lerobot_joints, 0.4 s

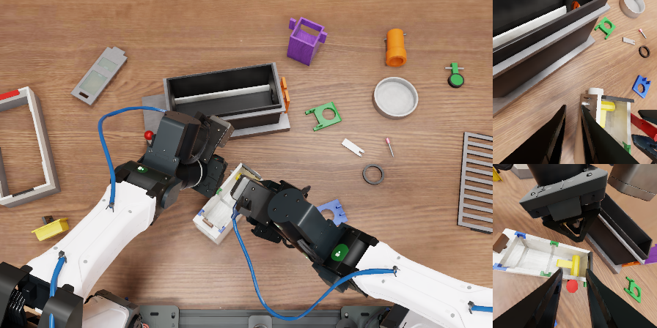R joints 53 74 28 7 9 -19, 234 16 105, 60 52 -61, 79 -50 35, 33. L joints -23 81 42 -19 15 2, 292 81 84, 37 -44 -82, -52 -83 21, 21. Camera 28 35 895, 31 -1 -95, 0 -100 1
{"right_j1.pos": 53.3, "right_j2.pos": 73.8, "right_j3.pos": 28.1, "right_j4.pos": 7.4, "right_j5.pos": 9.2, "right_j6.pos": -18.6, "right_grip.pos": 36, "left_j1.pos": -23.0, "left_j2.pos": 81.1, "left_j3.pos": 42.2, "left_j4.pos": -19.1, "left_j5.pos": 14.8, "left_j6.pos": 1.7, "left_grip.pos": 22}

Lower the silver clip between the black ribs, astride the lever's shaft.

{"right_j1.pos": 53.6, "right_j2.pos": 63.1, "right_j3.pos": 29.7, "right_j4.pos": -3.4, "right_j5.pos": 9.6, "right_j6.pos": -17.7, "right_grip.pos": 36, "left_j1.pos": -20.2, "left_j2.pos": 80.2, "left_j3.pos": 48.4, "left_j4.pos": -25.6, "left_j5.pos": 17.2, "left_j6.pos": 4.3, "left_grip.pos": 22}
